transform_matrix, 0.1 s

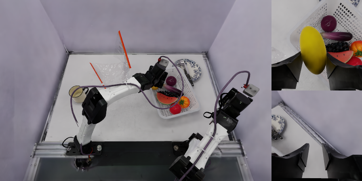R 189 -492 246, 66 -66 -35, -71 -71 0, 34. L 374 -125 170, 70 -40 -60, -50 -87 0, 56. Camera -170 2 944, 52 1 -86, 0 -100 -1
right matrix: 0.247 -0.705 0.664 0.189 -0.249 -0.709 -0.660 -0.492 0.936 -0.003 -0.351 0.246; gripper: 0.034
left matrix: 0.515 -0.498 0.698 0.374 -0.298 -0.867 -0.398 -0.125 0.803 -0.003 -0.595 0.170; gripper: 0.056

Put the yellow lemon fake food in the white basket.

right matrix: 0.246 -0.705 0.665 0.189 -0.247 -0.709 -0.660 -0.492 0.937 -0.002 -0.349 0.246
left matrix: 0.461 -0.510 0.726 0.394 -0.316 -0.859 -0.402 -0.161 0.829 -0.044 -0.558 0.145; gripper: 0.015
